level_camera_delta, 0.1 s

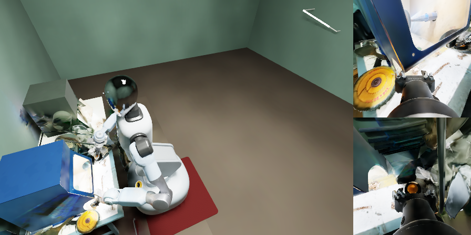R -722 1341 903, -34 94 -4, -10 0 99, 85. L -629 1353 528, -69 70 19, 27 0 96, 71. Camera 1366, 0 68 73, 100 0 0

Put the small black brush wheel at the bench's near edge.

R498506500500500500499 L497501502500500500499
